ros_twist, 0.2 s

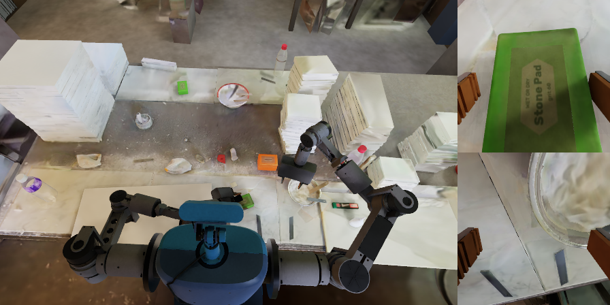R 359 -309 115, -11 -1 -99, -31 -95 4, 68. L 295 -98 38, 37 -64 -67, -91 -41 -10, 68. Camera -103 -46 1084, 53 2 -85, 4 -100 1

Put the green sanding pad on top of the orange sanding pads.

right_twist: {linear: {x: 0.000, y: 0.000, z: 0.000}, angular: {x: 0.00, y: 0.00, z: 0.00}}
right_gripper: {position: 0.068}
left_twist: {linear: {x: 0.009, y: 0.003, z: 0.051}, angular: {x: 0.00, y: 0.00, z: 0.00}}
left_gripper: {position: 0.068}
